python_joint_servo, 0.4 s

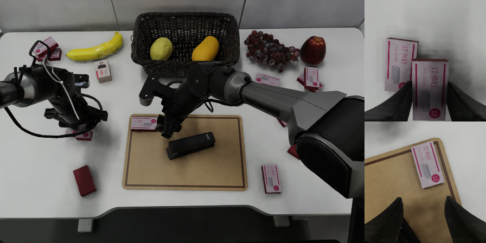R joints 42 121 -84 25 40 -49, 325 50 73, 6 44 -90, 96 -26 -7, 48. L joints -9 106 -57 4 42 -7, 324 253 39, 7 1 -100, -3 -100 -2, 36. Camera 2 -2 699, 45 1 -89, 1 -100 -1
right.servo_j([0.727, 2.118, -1.469, 0.431, 0.704, -0.847])
right.gripper.move(0.048)
left.servo_j([-0.155, 1.846, -0.997, 0.074, 0.742, -0.125])
left.gripper.move(0.036)

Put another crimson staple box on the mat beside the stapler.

right.servo_j([0.646, 1.722, -1.046, 0.168, 0.722, -0.182])
left.servo_j([-0.320, 1.788, -0.986, 0.008, 0.748, 0.591])
left.gripper.move(0.025)
